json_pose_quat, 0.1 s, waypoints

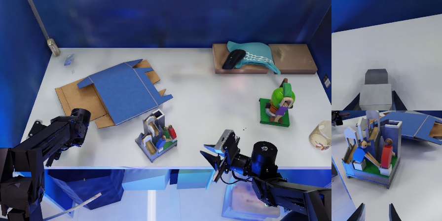R 356 -142 105, 56 79 -25, 81 -58 -1, 21. L 434 396 25, 14 78 -62, 98 -20 -3, 25. Camera -6 3 854, 57 -3 -82, -6 -100 0
{"right": {"position": [0.356, -0.142, 0.105], "rotation": [0.282, -0.704, -0.358, -0.544], "gripper": 0.021}, "left": {"position": [0.434, 0.396, 0.025], "rotation": [0.287, -0.699, -0.565, -0.332], "gripper": 0.025}}

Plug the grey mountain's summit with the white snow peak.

{"right": {"position": [0.355, -0.141, 0.107], "rotation": [0.285, -0.700, -0.364, -0.544]}, "left": {"position": [0.436, 0.395, 0.063], "rotation": [0.281, -0.699, -0.566, -0.334], "gripper": 0.000}}
